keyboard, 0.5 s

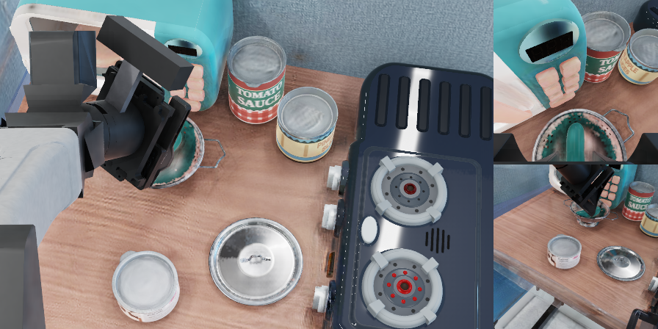R -104 757 429, 44 71 55, 77 1 -63, 38. Camera 793, 0 88 48, 100 0 0

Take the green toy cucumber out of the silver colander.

> d4 f5 w3 k1 x1
